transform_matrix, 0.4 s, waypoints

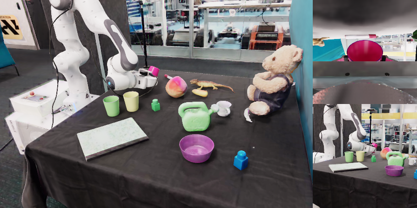R 402 171 72, 30 93 -20, -95 32 5, 70. Camera 1005 -912 538, -42 78 -46, 90 44 -7
matrix: -0.111 -0.946 0.304 0.402 -0.176 0.319 0.931 0.171 -0.978 0.050 -0.202 0.072; gripper: 0.070

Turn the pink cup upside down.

matrix: -0.061 -0.943 0.328 0.403 -0.182 0.334 0.925 0.175 -0.981 -0.003 -0.192 0.047; gripper: 0.068
